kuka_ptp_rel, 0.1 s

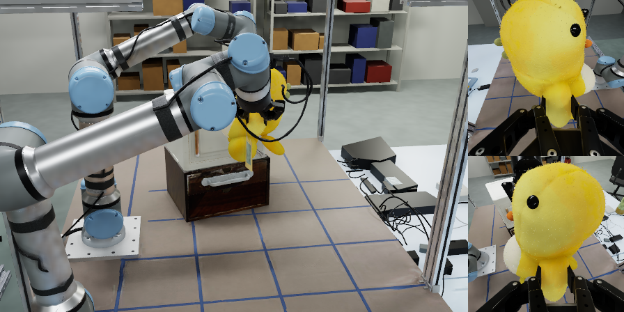R joints 93 -97 76 -87 -47 -63, 464 -34 576, 19 68 -70, 96 -29 -2, 40. L joints -79 -91 -65 -131 37 -247, 474 104 571, -6 -82 -57, -100 8 -2, 41. Camera 256 -1149 988, 12 90 -41, 99 -13 0

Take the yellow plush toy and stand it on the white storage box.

R: PTP_REL {A1 -0.06, A2 0.01, A3 -0.05, A4 0.12, A5 -0.01, A6 -0.05}
R: GRIP(74.6)
L: PTP_REL {A1 -0.12, A2 0.03, A3 0.02, A4 -0.14, A5 -0.19, A6 0.08}
L: GRIP(0.8)
